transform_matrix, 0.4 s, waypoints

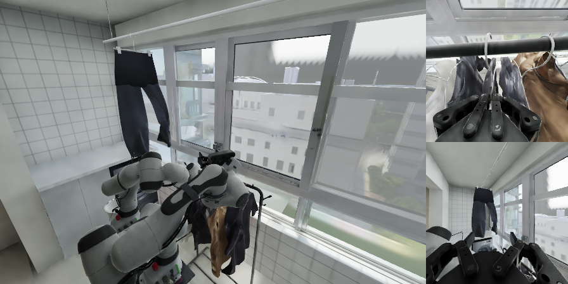R 283 -252 1719, 39 90 17, 92 -39 0, 88. L 610 17 1228, 65 -3 -76, -3 -100 2, 5. Camera -332 -856 2101, 69 63 -35, 68 -73 1
right matrix: -0.067 0.919 0.389 0.283 -0.161 -0.395 0.905 -0.252 0.985 -0.002 0.174 1.719; gripper: 0.088
left matrix: 0.756 -0.028 0.654 0.610 -0.010 -0.999 -0.031 0.017 0.655 0.017 -0.756 1.228; gripper: 0.005

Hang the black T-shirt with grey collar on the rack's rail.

right matrix: -0.068 0.918 0.390 0.283 -0.154 -0.396 0.905 -0.252 0.986 0.002 0.168 1.720
left matrix: 0.751 -0.023 0.660 0.617 -0.020 -1.000 -0.012 0.018 0.660 -0.004 -0.751 1.216; gripper: 0.047
